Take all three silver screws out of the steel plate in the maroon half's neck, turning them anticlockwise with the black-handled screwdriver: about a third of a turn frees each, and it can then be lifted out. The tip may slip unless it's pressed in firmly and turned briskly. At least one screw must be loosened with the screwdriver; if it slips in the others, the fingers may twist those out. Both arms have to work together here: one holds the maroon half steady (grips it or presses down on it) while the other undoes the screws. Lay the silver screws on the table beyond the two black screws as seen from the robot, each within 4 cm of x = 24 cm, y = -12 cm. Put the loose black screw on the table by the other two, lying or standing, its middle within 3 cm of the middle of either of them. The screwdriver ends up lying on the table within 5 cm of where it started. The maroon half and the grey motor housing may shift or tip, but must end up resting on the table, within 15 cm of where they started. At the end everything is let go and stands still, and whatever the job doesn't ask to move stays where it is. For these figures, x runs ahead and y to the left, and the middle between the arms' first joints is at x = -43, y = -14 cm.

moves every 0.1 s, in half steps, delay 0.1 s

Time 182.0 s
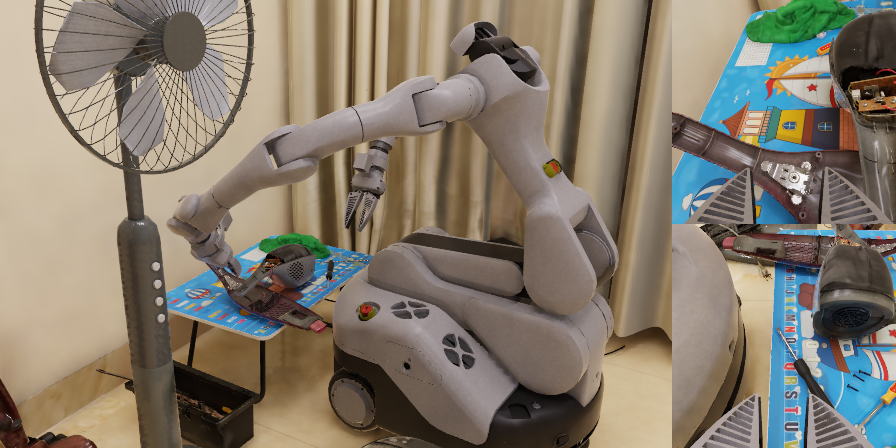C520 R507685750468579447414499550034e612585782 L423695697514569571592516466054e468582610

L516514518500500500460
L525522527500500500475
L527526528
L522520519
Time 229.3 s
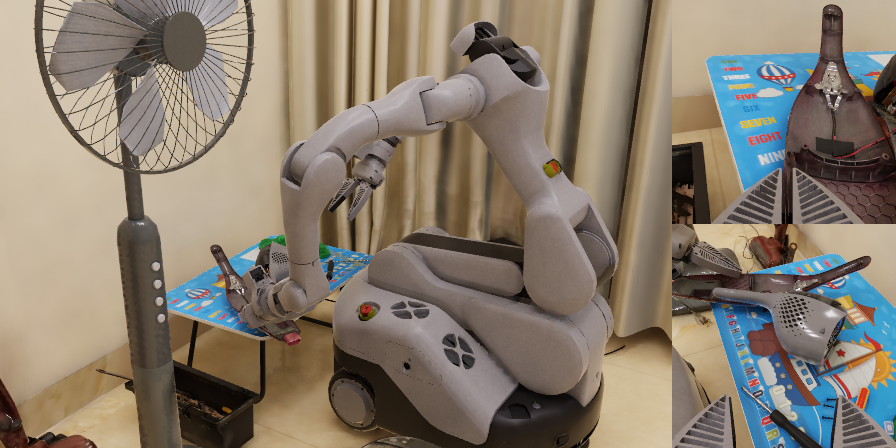C520 R497671742445574461441499580079e625590778 L436711663457551575580482558005e478589587

L493502492
L495502496
L495502496e496502509
L495502496
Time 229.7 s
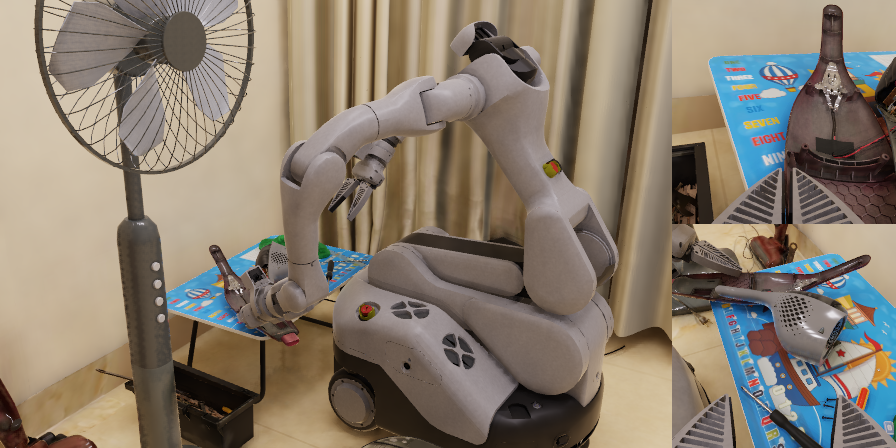C520 R497671742445574461441499580079e625590778 L435711662457551575579482558005e478589587

L496502498
L499502497
L500502496
L500502496
L499502497
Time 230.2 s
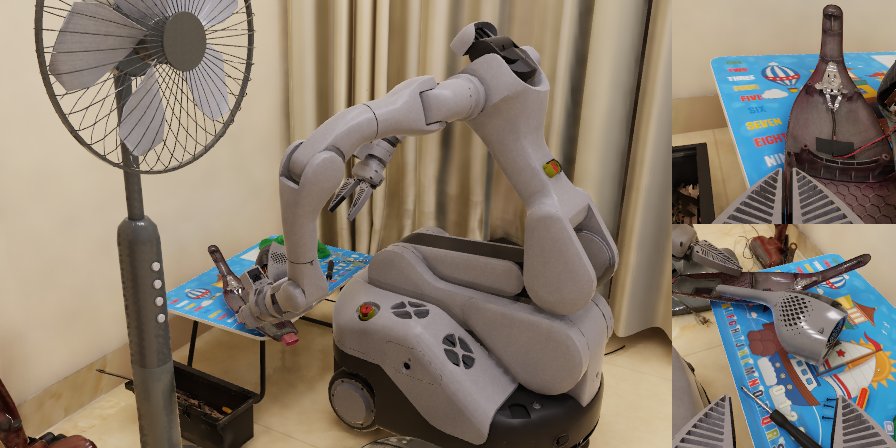C520 R497671742445574461441499580079e625590778 L435711662457551574579482558005e477588587

hold
hold
hold
L497502501500504500500
L495502502500510500500
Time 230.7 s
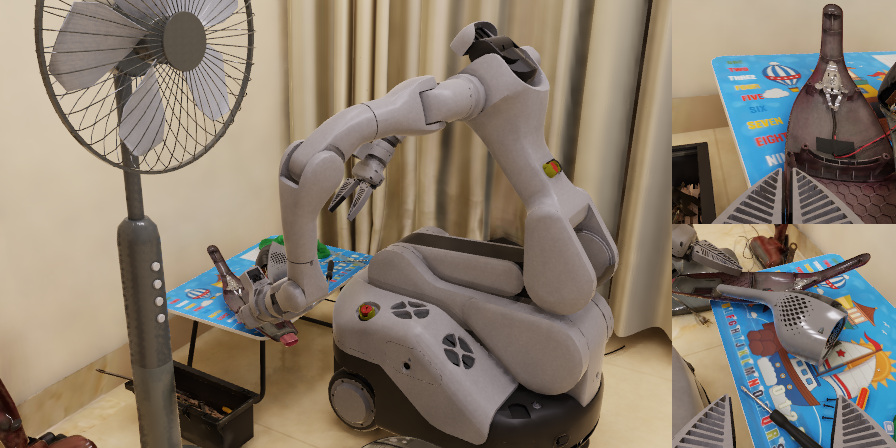C520 R497671742445574461441499580079e625590778 L435711662457551575579482558005e477588588

L490502507500514500500
L488502507500518500500
L487500509500520500500
L487500509499520502500
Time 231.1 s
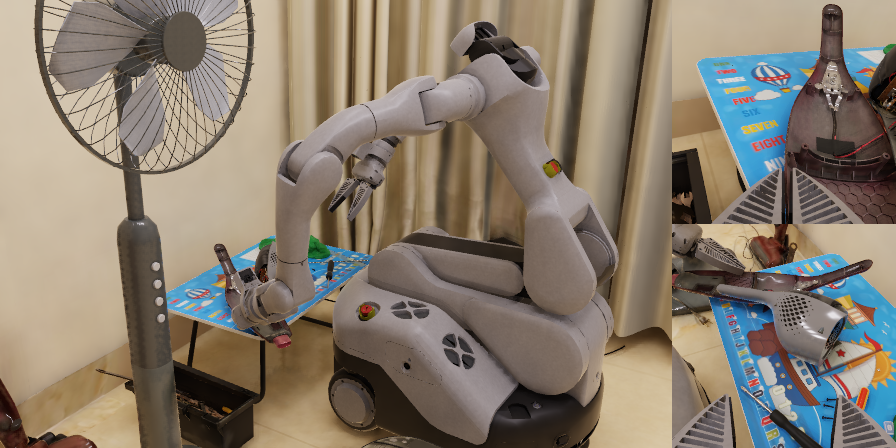C520 R497671742445574461441499580079e625590778 L433711663465551579585482549005e476589589

L486502511499518502500
L487502509500518500500
L492502507500512500500
L495502506500510500500
